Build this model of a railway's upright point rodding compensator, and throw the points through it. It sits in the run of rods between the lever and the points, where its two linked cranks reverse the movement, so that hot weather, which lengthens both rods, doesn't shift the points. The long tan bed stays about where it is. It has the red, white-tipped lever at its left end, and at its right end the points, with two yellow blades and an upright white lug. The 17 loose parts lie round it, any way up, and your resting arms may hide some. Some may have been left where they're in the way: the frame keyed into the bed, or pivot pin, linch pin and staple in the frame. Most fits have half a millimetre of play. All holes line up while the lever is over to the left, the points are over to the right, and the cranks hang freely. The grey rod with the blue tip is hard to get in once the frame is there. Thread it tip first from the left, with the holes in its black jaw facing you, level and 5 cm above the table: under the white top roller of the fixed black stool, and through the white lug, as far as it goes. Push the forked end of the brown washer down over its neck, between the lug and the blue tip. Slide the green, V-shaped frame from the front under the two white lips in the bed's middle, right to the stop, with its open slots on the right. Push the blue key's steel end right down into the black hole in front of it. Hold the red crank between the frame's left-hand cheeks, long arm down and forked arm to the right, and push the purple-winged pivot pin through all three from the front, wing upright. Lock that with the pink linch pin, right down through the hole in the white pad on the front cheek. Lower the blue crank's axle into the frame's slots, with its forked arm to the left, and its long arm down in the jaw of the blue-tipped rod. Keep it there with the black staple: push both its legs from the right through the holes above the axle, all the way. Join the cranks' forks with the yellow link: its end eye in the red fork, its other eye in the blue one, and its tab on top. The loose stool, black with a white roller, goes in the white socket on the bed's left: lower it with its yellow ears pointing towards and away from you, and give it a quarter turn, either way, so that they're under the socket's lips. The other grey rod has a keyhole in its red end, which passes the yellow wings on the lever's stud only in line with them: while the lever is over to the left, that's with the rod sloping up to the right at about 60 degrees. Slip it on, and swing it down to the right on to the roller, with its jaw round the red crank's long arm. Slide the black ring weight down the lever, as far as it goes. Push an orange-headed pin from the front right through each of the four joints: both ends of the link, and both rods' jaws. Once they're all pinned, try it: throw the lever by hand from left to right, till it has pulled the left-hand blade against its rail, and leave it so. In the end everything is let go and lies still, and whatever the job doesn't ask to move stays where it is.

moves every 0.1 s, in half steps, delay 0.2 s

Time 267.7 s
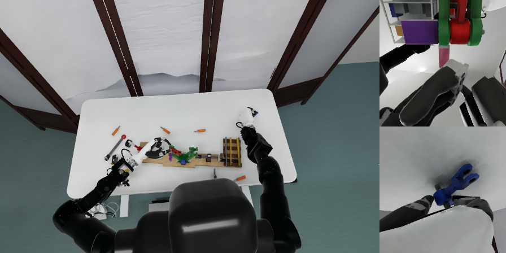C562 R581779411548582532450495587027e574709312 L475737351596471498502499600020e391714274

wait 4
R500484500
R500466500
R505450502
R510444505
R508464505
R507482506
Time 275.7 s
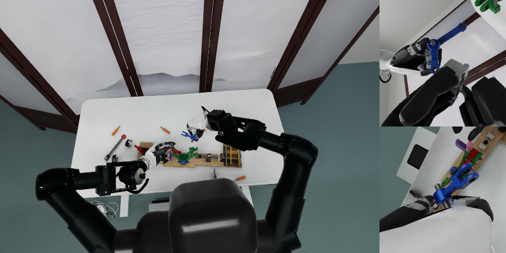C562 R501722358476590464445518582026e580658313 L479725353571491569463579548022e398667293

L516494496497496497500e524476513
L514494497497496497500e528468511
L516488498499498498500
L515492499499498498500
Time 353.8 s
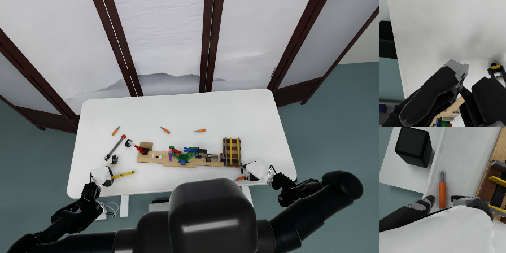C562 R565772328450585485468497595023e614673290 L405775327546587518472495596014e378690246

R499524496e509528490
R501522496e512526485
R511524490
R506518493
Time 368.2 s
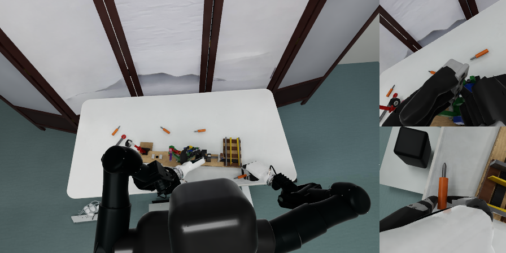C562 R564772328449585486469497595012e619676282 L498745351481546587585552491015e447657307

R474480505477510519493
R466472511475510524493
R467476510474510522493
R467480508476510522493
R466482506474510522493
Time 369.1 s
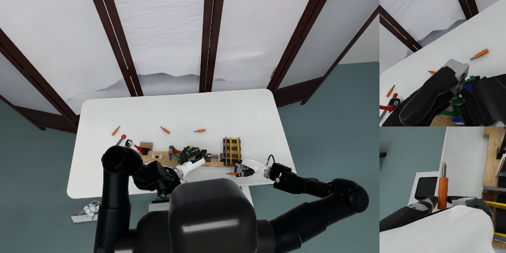C562 R554766330423556469482527595012e618676284 L498745351481546587585552491015e447657307

R466490500472510523493
R468492499472510523493
R468492499474512522493
R465494498474512522493
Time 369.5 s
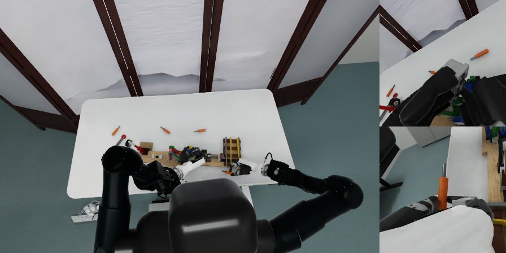C562 R548764331411533467484545588012e616679288 L498745351481546587585552491015e447657307

R464494496472510523493
R464494496472510523493
R465494498473510525493
R464496496473510525493
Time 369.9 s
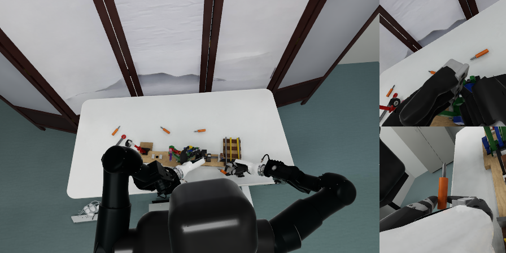C562 R541763331405511471483559579012e614683291 L498745351481546587585552491015e447657307

R464498496472512523493
R463496497472510523493
R463496497472510523493
R463496497472510523493
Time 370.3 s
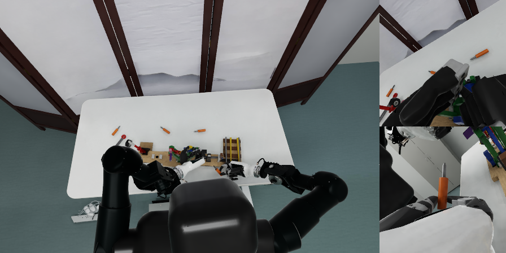C562 R536763331403492479479570569012e612688293 L498745351481546587585552491015e447657307

R462496495472510523493
R461496497472512523493
R461496497472510523493
R461494497472510523493e476528517
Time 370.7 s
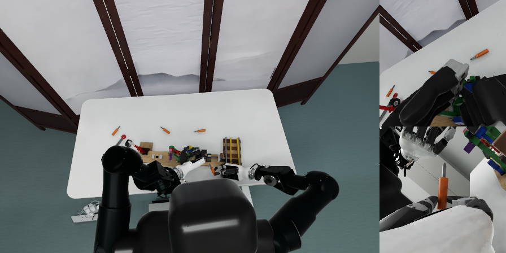C562 R528763330405470494471579554012e609694296 L498745351481546587585552491015e447657307

R458494501472510523493e476526517
R456490501472510523493
R456490501472510523493
R456492501472510523493
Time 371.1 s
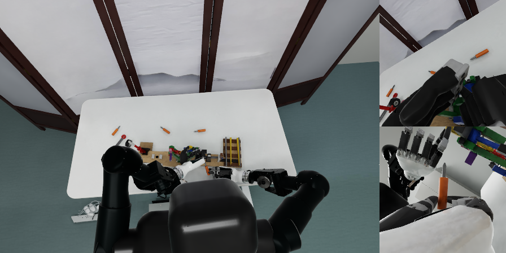C562 R521763331410456508463583542012e605699298 L498745351481546587585552491015e447657307

R453490505473510525493
R453488505473510525493
R451488507470510524493
R450486508470510524493
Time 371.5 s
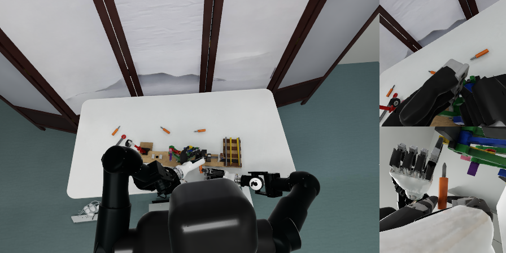C562 R513761332421445526452583528012e601706299 L498745351481546587585552491015e447657307

R450484508474510522493
R454486508478508521493
R464488507485506516493
R472490506489504510493
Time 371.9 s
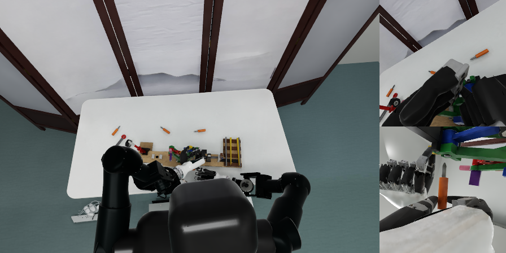C562 R504759334433440544441579517012e596711300 L498745351481546587585552491015e447657307

R477490506490502508493
R479490508492502507493
R483492506494502507493
R485494506495502504493
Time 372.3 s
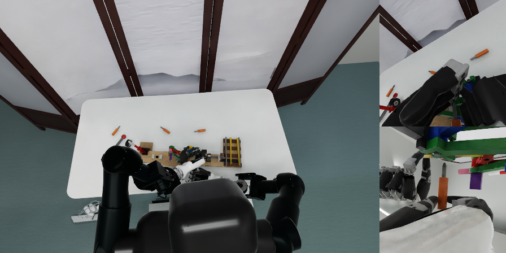C562 R498758335439439551435575512012e592714301 L498745351481546587585552491015e447657307

R487494505495502504493
R487492505496502506493
R485494506496502506493
R489496504
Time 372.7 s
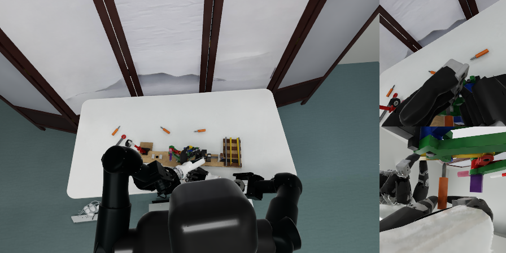C562 R496757336442440555433574510012e591715301 L498745351481546587585552491015e447657307

R494496500
hold
hold
hold
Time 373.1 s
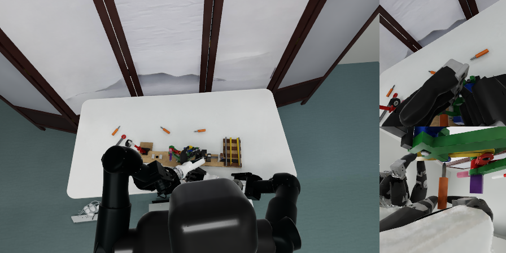C562 R494756336444439556432572510012e589716301 L498745351481546587585552491015e447657307

hold
R499498504
R500498506498500501493
R499498504
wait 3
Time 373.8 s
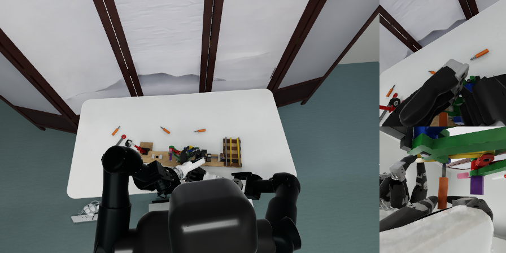C562 R494756337444440557431572509012e589716301 L498745351481546587585552491015e447657307

R500500506
R500500511
R500500511
R500498511
R500498506
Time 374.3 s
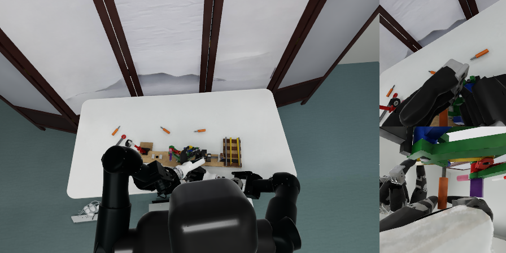C562 R494756339444440557432572509012e589716302 L498745351481546587585552491015e447657307

hold
hold
hold
R500500506
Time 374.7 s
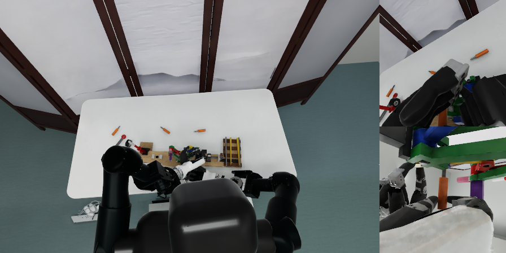C562 R494756339444440557431572509012e589716302 L498745351481546587585552491015e447657307

R500500511
R501500508
hold
hold
hold
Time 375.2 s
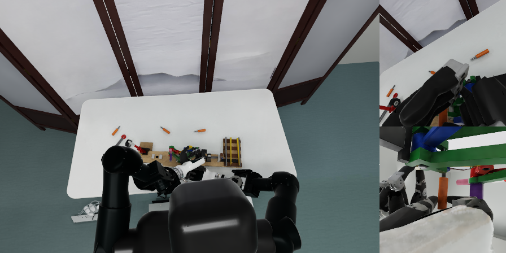C562 R494756341444440556431572509012e588716302 L498745352481546587585552491015e447657307

hold
R499500504
R501500508
R500500506
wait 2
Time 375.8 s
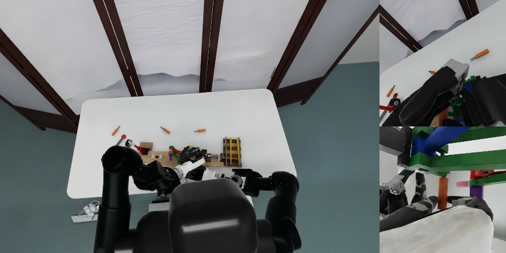C562 R494756342444440557431572509012e588716302 L498745351481546587585552491015e447657307

hold
R499500504
R500500511
R500500506
hold
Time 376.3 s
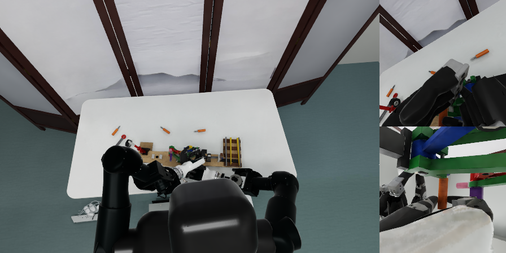C562 R494756343444440557431572509012e588716302 L498745351481546587585552491015e447657307

hold
hold
R499500504
R501500508
R500500506
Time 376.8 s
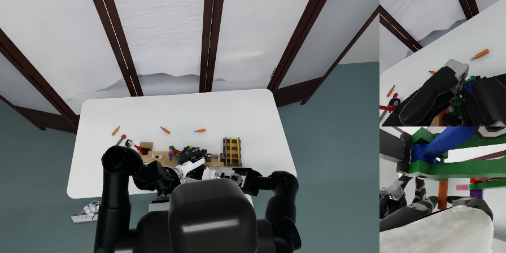C562 R494756343444440557431572509012e588716303 L498745351481546587585552491015e447657307

R499500504
R499500504
R501500504
R501500504
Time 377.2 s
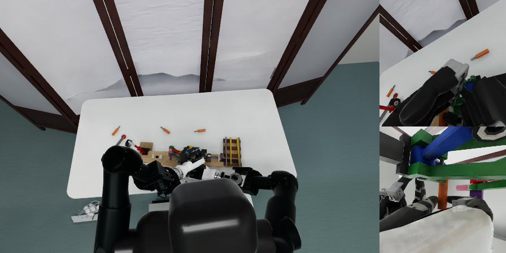C562 R494756344444440556431572509012e587716303 L498745351481546587585552491015e447657307

R501500504
R501500504
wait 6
R501500502500500500521
R501500502500500500521
R501500502500500500510
R498500494500498500505
R498500494
R498500494
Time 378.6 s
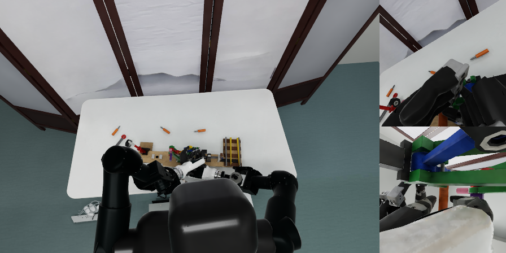C562 R494756345444439557431572509020e587715303 L498745351481546587585552491015e447657307

hold
hold
hold
hold
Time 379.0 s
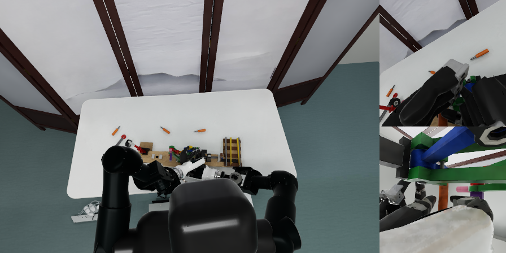C562 R494755344444439556431572509020e587716303 L498745351481546587585552491015e447657307

R503506490
R506510481
R508512476
R510512475
R510512475
R509512473
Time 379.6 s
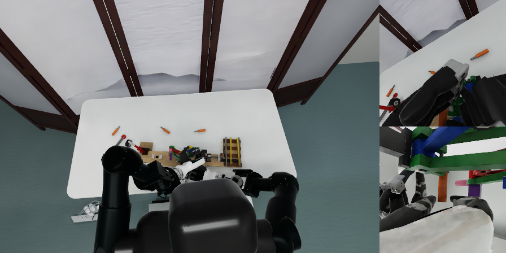C562 R495757340443439556431572509020e588716302 L498745351481546587585552491015e447657307

R529506464501500497505
R548502457503498497505
R561500458504500494505
R540502477
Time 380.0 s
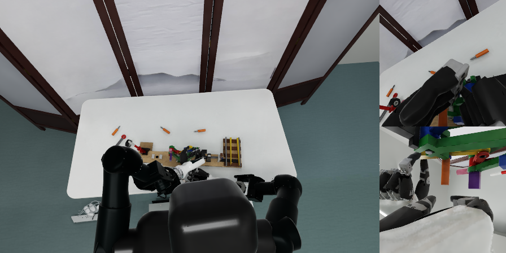C562 R500758332442439554432573509021e593716299 L498745351481546587585552491015e447657307

R544500480507498491500
R555496469516494486500
R562496473517496483500
R564494483520494480500
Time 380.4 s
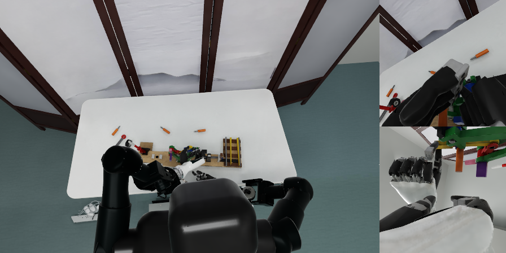C562 R508758326437440549436576511022e600712296 L498745351481546587585552491015e447657307

R567492486523492477500
R564490500527492475500e543446478
R556490507526492473500
R547488517526492473500
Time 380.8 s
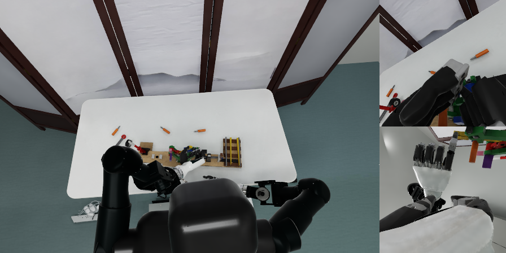C562 R522756321424444533448583521022e609701292 L498745351481546587585552491015e447657307

R538486522527490475500
R533484531529490474500
R528482536529490474500
R523480545528490477500
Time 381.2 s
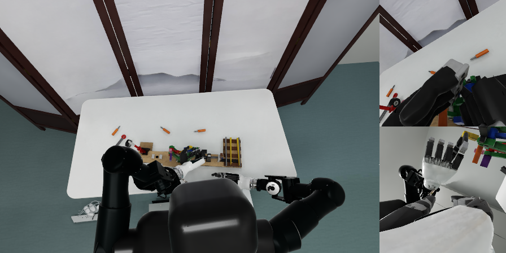C562 R530754324414453519460586532022e613693290 L498745351481546587585552491015e447657307

R519480551528490477500
R514482555529490474500
R511482558529490474500
R505482560529488474500
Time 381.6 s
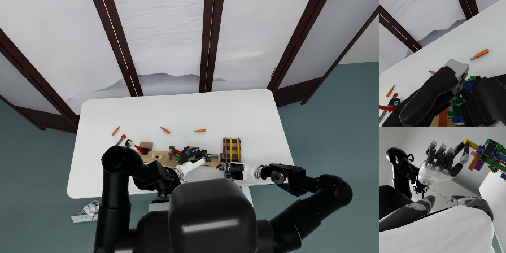C562 R534750334405470502474584548022e614685291 L498745351481546587585552491015e447657307

R503484561529488474500
R496484565530488476500
R493484569528488477500
R488486571528488477500
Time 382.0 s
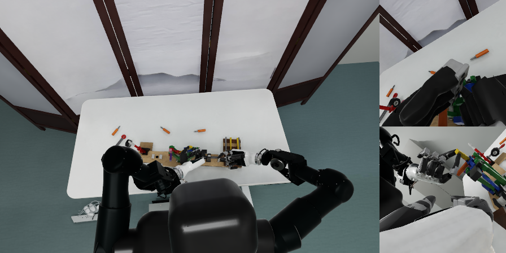C562 R536748345401487491484578560022e612681293 L498745351481546587585552491015e447657307

R484488574528488477500
R481490571528488477500
R481492569528488477500
R480494567527488475500e455484540
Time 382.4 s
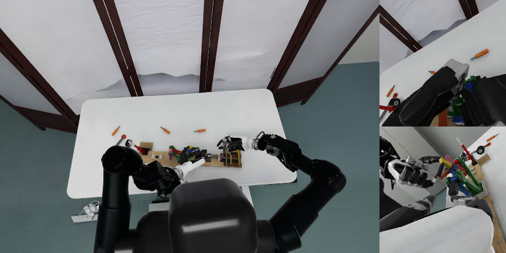C562 R534745359402508482492567574022e607679300 L498745351481546587585552491015e447657307

R477496566527488475500e451484541
R472494568530486476500
R472502568528486477500
R473510565525488476500
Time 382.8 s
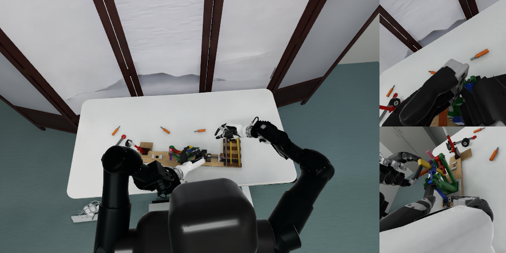C562 R532744373407530478497553585022e599677307 L498745351481546587585552491015e447657307

R471514562525488476500
R471516555528486477500
R473518548528486477500
R475524543525488476500
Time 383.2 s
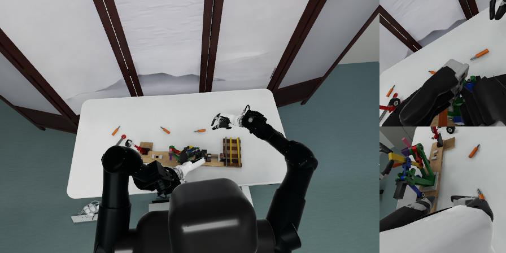C562 R527747387418553479497533594022e587678315 L498745351481546587585552491015e447657307

R475528541525488476500
R475536537525486476500
R476542532525486476500
R478554521525488476500
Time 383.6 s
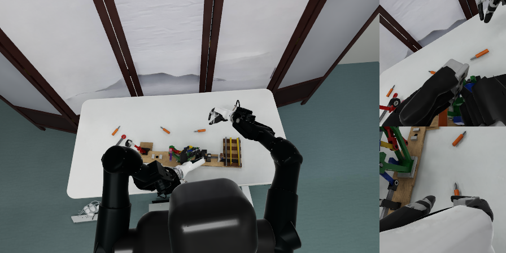C562 R523752396432571484493515599022e577681318 L498745351481546587585552491015e447657307

R479556512522488479500
R484540502512492487500
R487534494505496496500
R493534492503498497500
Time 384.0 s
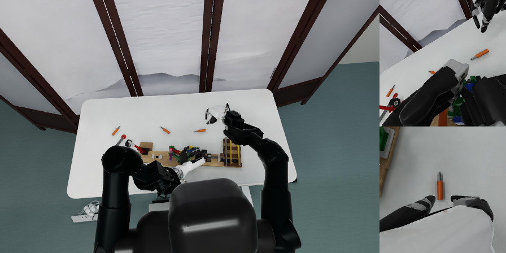C562 R520760399443582491487502599022e570686320 L498745351481546587585552491015e447657307

R497536491
R495528493501498497500
R498524494
R495520493502500499500
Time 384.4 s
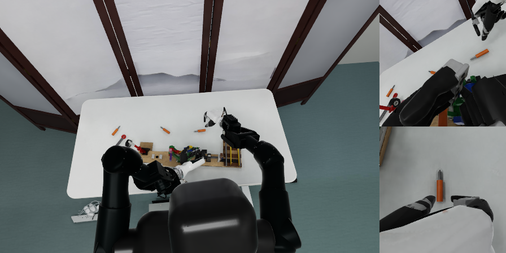C562 R519766398446584493486499599023e568690319 L498745351481546587585552491015e447657307

R496516495
R496516495501498497500
R499516496
R496516495
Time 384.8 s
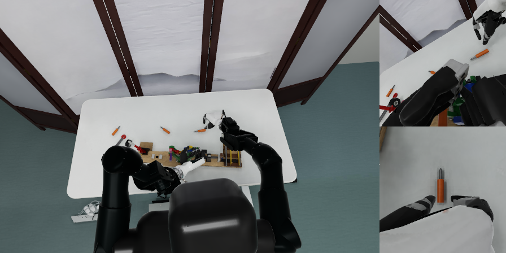C562 R518769398447584494485498599023e567692319 L498745351481546587585552491015e447657307

R497512497
R497506499
R499502498
hold
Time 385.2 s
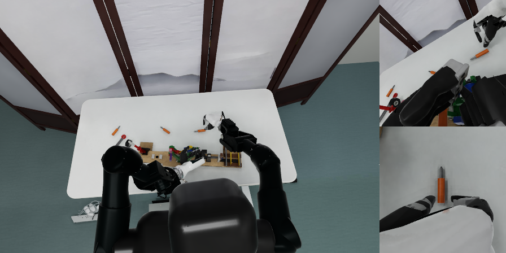C562 R518771397447585494485498599023e566694319 L498745351481546587585552491015e447657307

hold
hold
hold
R500510500
